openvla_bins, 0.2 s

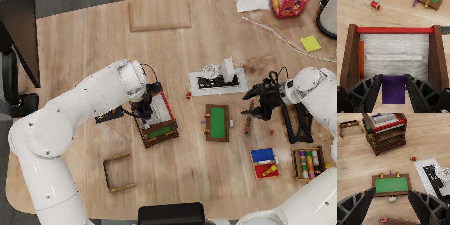R 275 -23 1077, -63 23 74, 15 -90 40, 52. L -83 -12 1111, 16 35 92, 37 85 -39, 34. Camera 1169, -1 -40 -91

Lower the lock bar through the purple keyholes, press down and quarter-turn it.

128 128 128 128 128 128 164 128 128 129 128 128 128 0
